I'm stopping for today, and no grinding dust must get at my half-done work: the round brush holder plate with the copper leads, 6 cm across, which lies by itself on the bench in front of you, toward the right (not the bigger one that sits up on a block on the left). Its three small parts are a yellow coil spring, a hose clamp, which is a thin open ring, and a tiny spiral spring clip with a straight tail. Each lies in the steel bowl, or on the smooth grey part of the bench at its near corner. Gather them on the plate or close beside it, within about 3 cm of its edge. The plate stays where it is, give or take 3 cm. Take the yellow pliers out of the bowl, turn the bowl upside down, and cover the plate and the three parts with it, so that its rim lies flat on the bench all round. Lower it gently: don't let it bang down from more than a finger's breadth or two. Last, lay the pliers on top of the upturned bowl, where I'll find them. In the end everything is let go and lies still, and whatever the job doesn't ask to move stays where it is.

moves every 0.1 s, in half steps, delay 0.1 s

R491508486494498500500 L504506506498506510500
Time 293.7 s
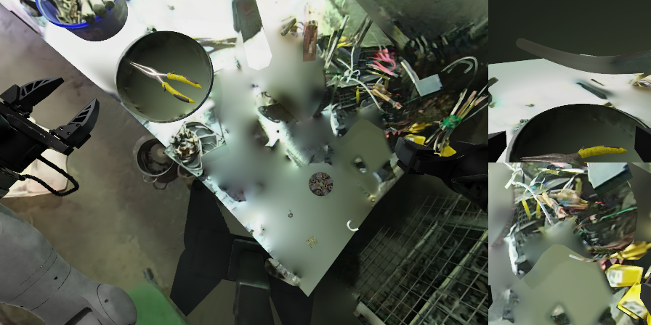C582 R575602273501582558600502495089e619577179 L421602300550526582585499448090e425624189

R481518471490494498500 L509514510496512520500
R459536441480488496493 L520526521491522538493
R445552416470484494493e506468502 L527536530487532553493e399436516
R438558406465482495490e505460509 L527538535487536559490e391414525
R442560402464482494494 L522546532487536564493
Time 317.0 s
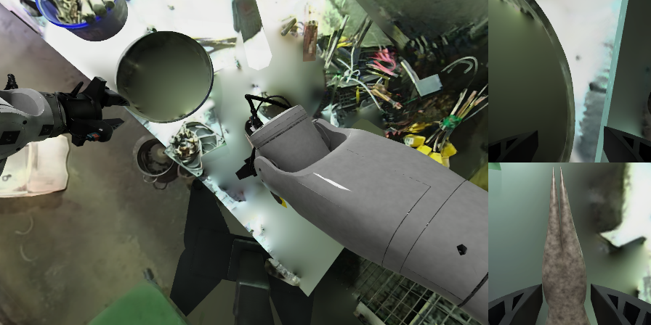C582 R509638272492599513584500554030e560527219 L426634301524590535448543426051e386559204

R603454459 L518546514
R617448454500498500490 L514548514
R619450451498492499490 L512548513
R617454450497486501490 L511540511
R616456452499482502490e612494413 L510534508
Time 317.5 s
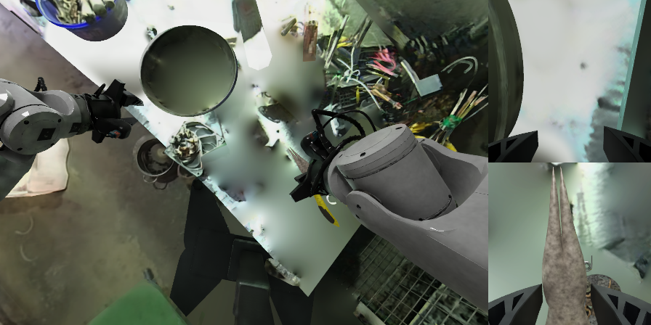C582 R535626261492599512581499559030e581517205 L430644305525590535448543426051e389560209

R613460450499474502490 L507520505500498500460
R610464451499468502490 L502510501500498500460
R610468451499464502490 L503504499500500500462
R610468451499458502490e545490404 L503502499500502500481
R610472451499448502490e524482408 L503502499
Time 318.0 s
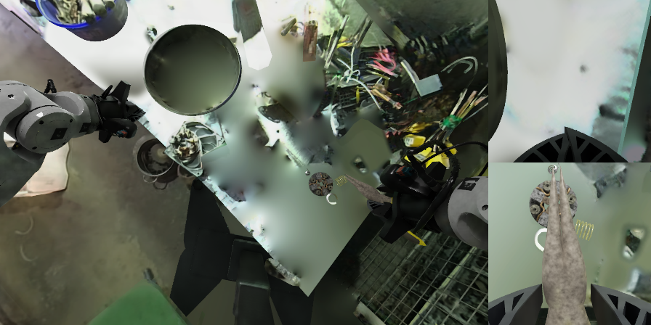C582 R563616249488599509559500581030e605519183 L430648306524590535448543426001e390561211

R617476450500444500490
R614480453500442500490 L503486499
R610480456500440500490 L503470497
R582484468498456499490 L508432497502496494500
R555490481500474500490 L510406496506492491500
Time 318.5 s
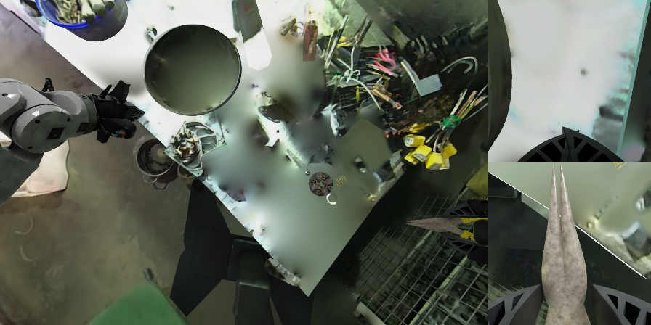C582 R590610237485599501508500600030e611518164 L431644305524591534448542425000e390560210

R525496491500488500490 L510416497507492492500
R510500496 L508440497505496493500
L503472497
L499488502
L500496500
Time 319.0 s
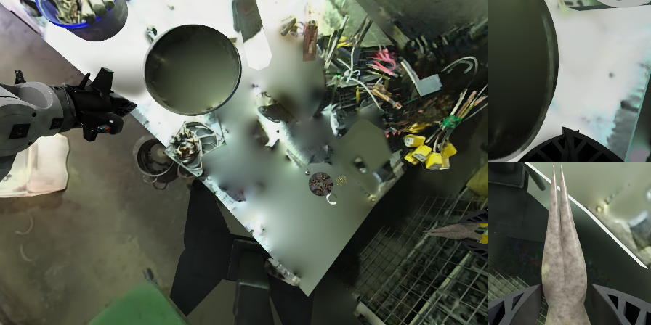C582 R594610235485599500500500600030e612519162 L433630304527588538454547425000e387558205

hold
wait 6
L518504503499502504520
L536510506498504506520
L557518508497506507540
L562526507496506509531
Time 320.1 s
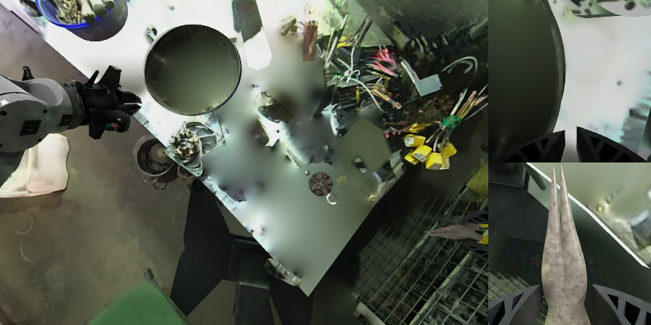C582 R595610235485599500500500600030e612519161 L437631305526589537452545425024e389558208

L551544512496506505521
L534558518497504501507
L515562517
L513556516
L509548514
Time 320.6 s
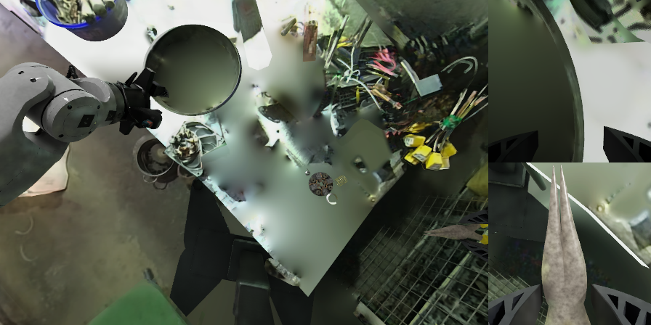C582 R595610235485599500500500600030e612519161 L447641309525590535449543426051e394559217

L508542512
L504528506499500502460e509518510
L502514501499500502460e503516503
L500508500500500500462
L498506499500500500481
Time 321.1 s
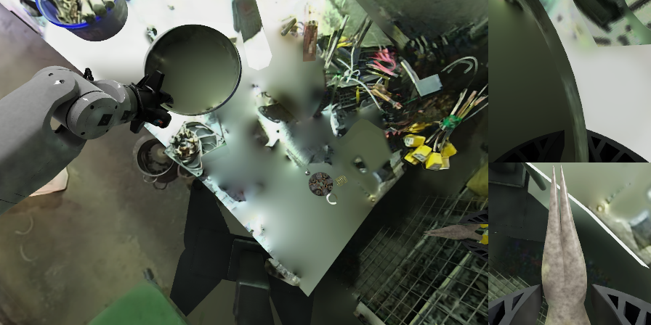C582 R595610235485599500500500600030e612519161 L448647311524590535448543426013e397562221

L496504499499500502493
L496506499499500502494
L493488495499500502494
L490470494
L471434486501496496494
L457408478506492491495
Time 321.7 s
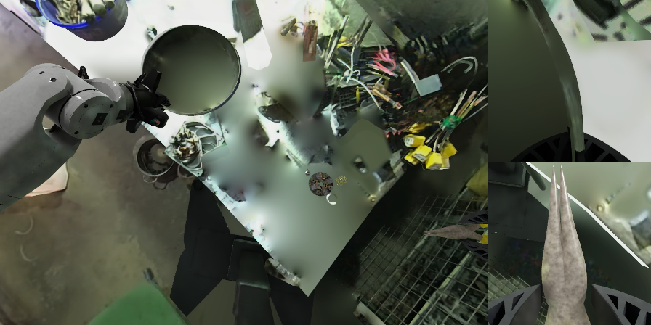C582 R595610235485599500500500600030e612519161 L447645311524591535448542426005e396562220

L457418485507492492500
L471434497507494492500
L489464500504498495500
L500480506505498498496
L508486507
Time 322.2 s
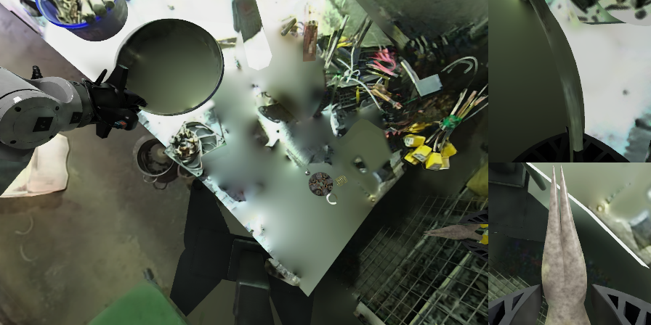C582 R595610235485599500500500600030e612519161 L438631305525589537453545424004e389559209

L506488507
L503488508
L503488508
L503490508
L503494503
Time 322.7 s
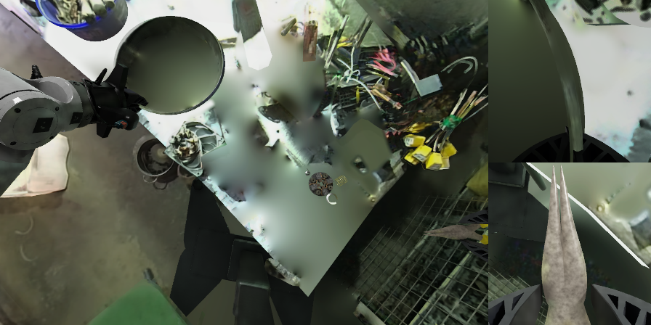C582 R595610235485599500500500600030e612519161 L439630306526589538454546424004e389559209

L501496503
hold
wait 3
L508488497497492492496
L514476493493486484496
L524450484486470471496
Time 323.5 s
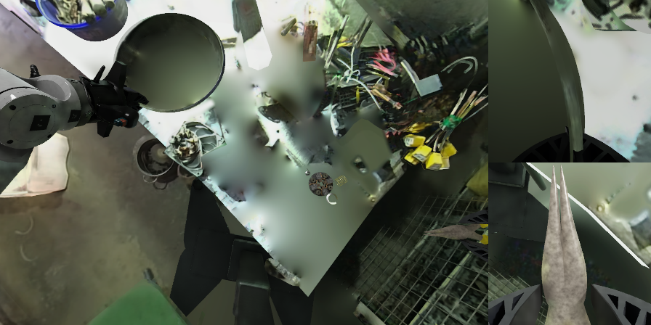C582 R595610235485599500500500600030e612519161 L440628306528588538459547422004e389559209

L531432476480458460496
L538418474477454454496
L540416471476452452496
L544420466475454454496
L543424463475456454496
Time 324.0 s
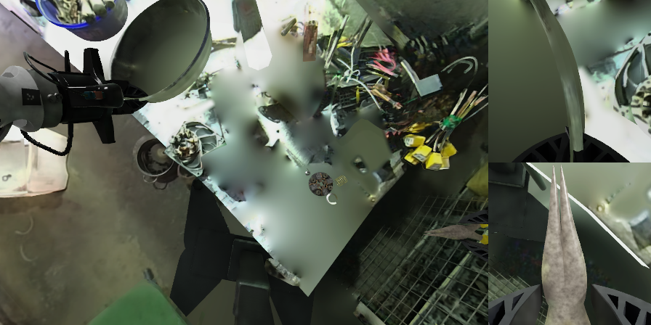C582 R595610235485599500500500600030e612519161 L450610299546581536511535407004e386558203

L547430458474460453496
L546434454473462455496
L549442447470464456496
L551444443468466455496
L554450440465468454496
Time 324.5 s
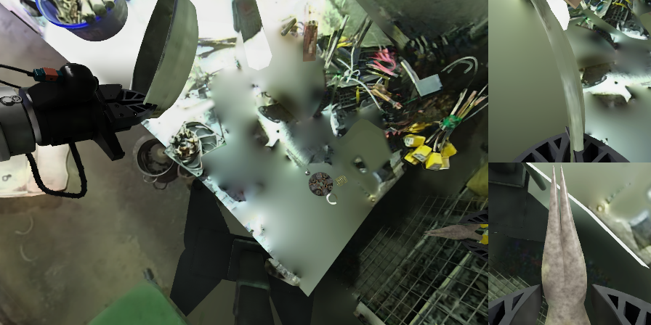C582 R595610235485599500500500600030e612519161 L461595289563568538551501414004e383558195

L559454439463470453496
L563464439458476453496
L564470442457480452496
L567480445455484452496
L569490446452488453496
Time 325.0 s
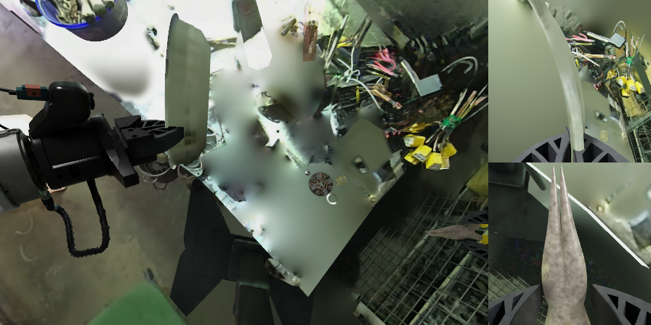C582 R595610235485599500500500600030e612519161 L477583275579551535560449439004e381559187

L578502451451494450496
L585508454453498451496
L597522461457504452496
L607526465461508452496
L614540473467512454496
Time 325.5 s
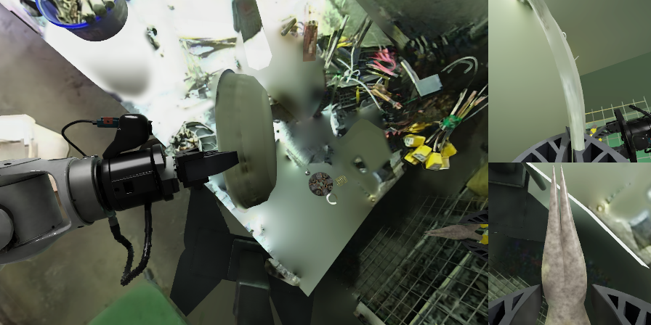C582 R595610235485599500500500600030e612519161 L500582264595521524527408473004e383561192

L620548479471516454496
L629558485473518455496e572592621
L633564484475520455496e594624611
L612568489479514461496e594616583
L592576485483512474496
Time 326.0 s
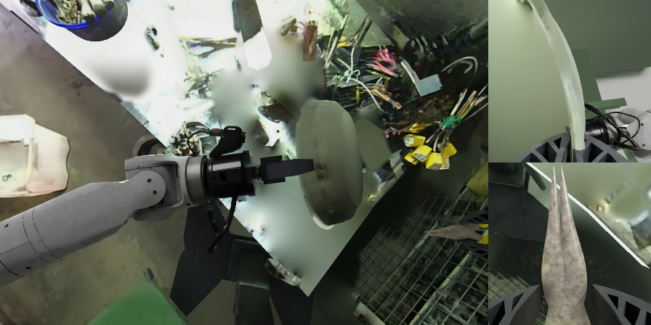C582 R595610235485599500500500600030e612519161 L529592262599487511488401492004e397574217

L557556493491506486496
L538548491496502494496
L517524494
L507506494
L500496494
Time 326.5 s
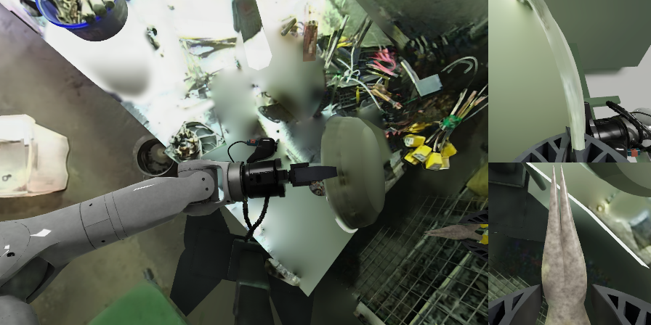C582 R595610235485599500500500600030e612519161 L541604261598480509480402497004e409587225

L500496496
L500496496
L500498496
L501500496
hold
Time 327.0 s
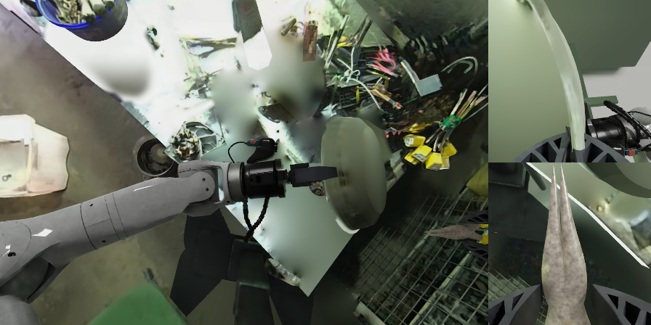C582 R595610235485599500500500600030e612519161 L541604261597479509479402498004e409587225

hold
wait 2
L498504499
L498510499
L500516500
L502518501
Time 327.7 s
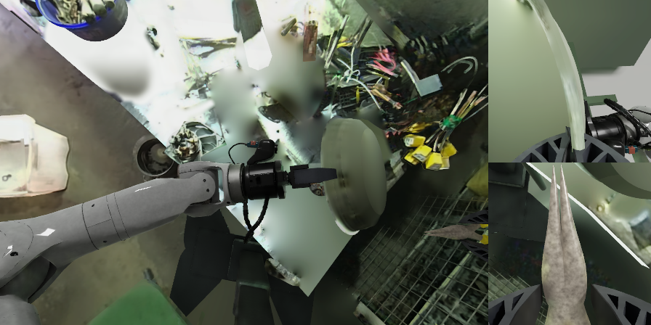C582 R595610235485599500500500600030e612519161 L541604260597479508479402498004e409587225

L500518500
L499516502
L495508502499500504514
L489500500500502506506
L482508501499500513513
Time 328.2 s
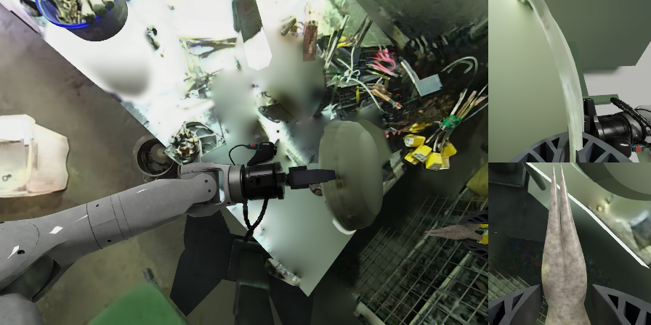C582 R595610235485599500500500600030e612519161 L540607260598479508479402499009e409588225

L478516502500498517507
L472524500499500523518
L470530501499500525514
L469536503499498530522
Re494492504 L468544500498498532516
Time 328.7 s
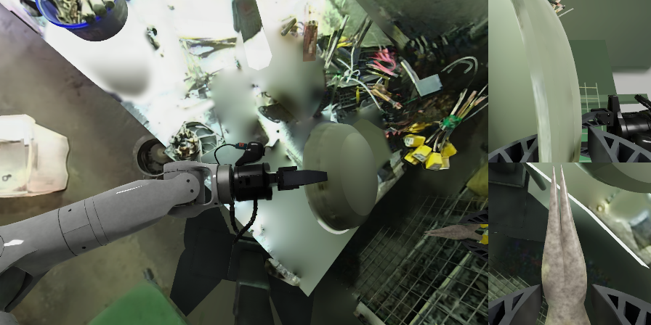C582 R595610235485599500500500600030e612519162 L535612259600497508497400500035e403582222

Re492490503 L471548501497500533524
L473552502497500535516
L480552503499500534522e490494492
L484552502498500532515e497500497
L489556500497498529518
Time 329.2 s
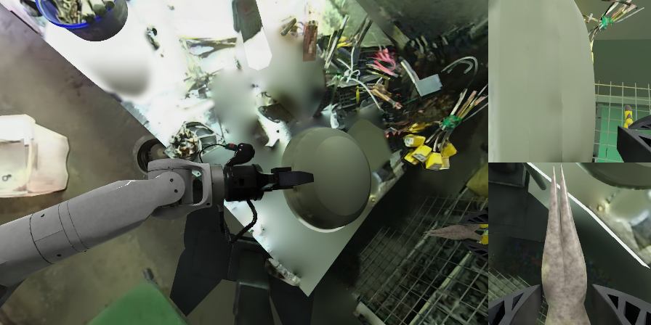C582 R595610235485599500500500600030e611518162 L529623259597523507523403502068e400578220

L492556499497500529511
L496556499498500527509
L497554503499500525500
L495550502498500521500
L496542505500500517500
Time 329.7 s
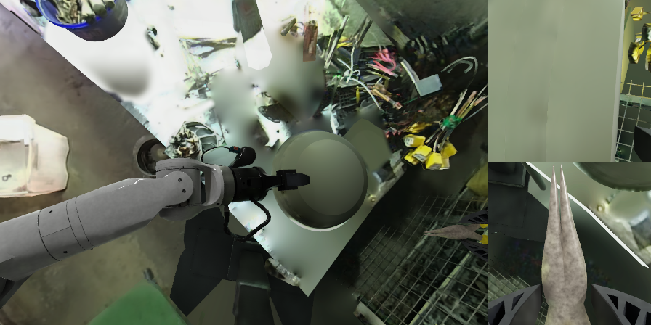C582 R595610235485599500500500600030e611518162 L528638259588547506547412504089e402578222

L486526503500500517500
L475512503500500517500
L467504502500498517500
L461508500499498519500
R479502509 L461506501500500515500
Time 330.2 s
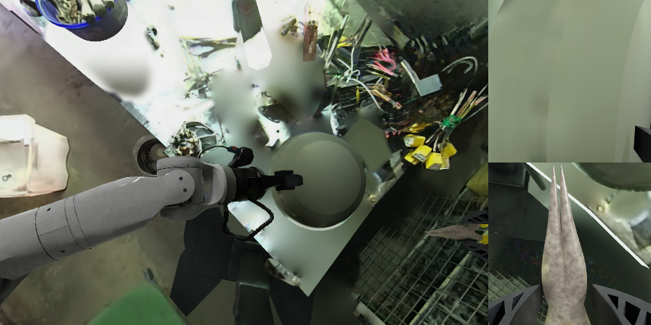C582 R595610235485599500500500600030e610518163 L523643258580560506559420505089e402576223

R460506519 L462504502500500511500
R419514535 L456498502499498508500e475496475
R389520546 L449494499500498506500e470494467
R372524550 L426474496500498500500
R371524554 L409456496501498496500
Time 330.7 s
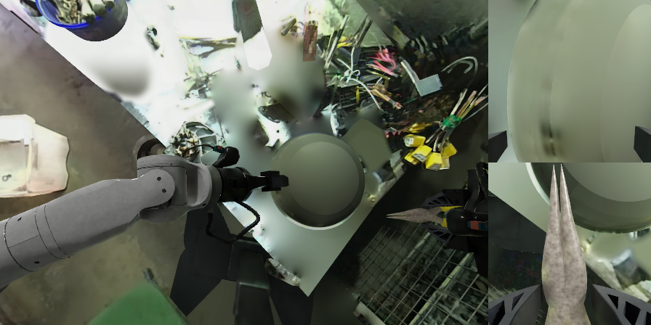C582 R580612242485599501502500600030e607515172 L515641258577564505564423505089e397574219

R370526556 L395436503503496493500
R372530556 L394426501502496490500
R380542551 L416444505501496492500
R388552548 L441466507
R418546532 L468488504
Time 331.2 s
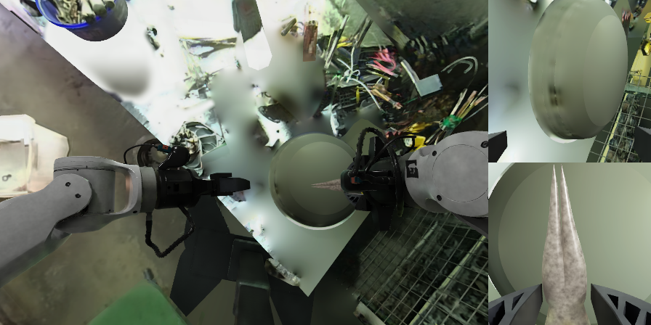C582 R546621257485599500501500600030e591516198 L493625256582557505557418505089e385564200

R446536522 L485500505
R477518510 L493506501
R490506503 L495506502
L495506502
L493506501
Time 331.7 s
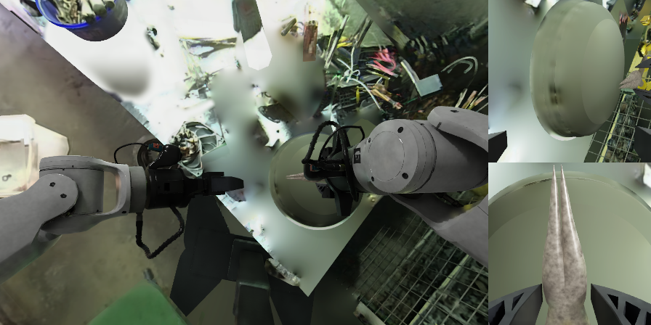C582 R537627261485599500500500600030e584520207 L491623256582557506557418505089e384563197

L495504502
L496504500
L497504501
hold
hold
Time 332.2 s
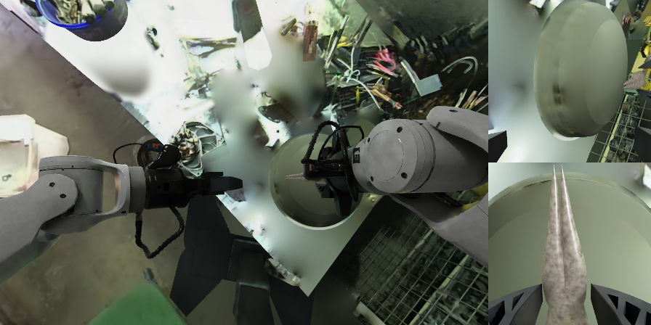C582 R536627261485599500500500600030e584521208 L490624256582557506557418505089e384563197

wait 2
R503518499
R505536498
R507550494
R505556493
R502542494
R501526496
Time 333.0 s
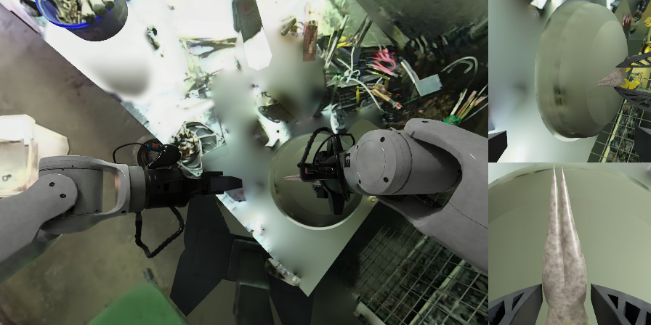C582 R537636261485599500500500600030e584525211 L490624256582558506557418505089e384563197

R502512501500498500521
R503508499500498500521
R504504500500500500518
R503504497
R503488497
